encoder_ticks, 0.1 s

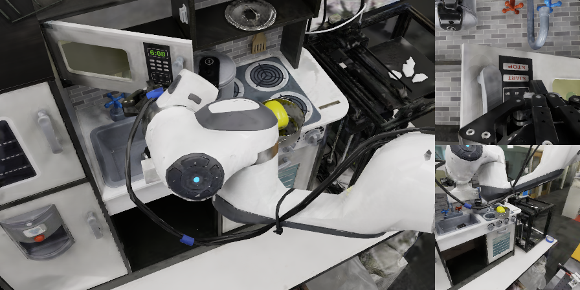R joints 42 5 -5 -101 -69 139 84, 656 364 782, 90 -9 -42, 10 99 1, 0. Camera 58 501 1399, 55 -25 -80, -41 -91 0
2523,2102,1990,902,1262,3631,3006,0

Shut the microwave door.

2488,2089,1962,871,1245,3731,2976,0
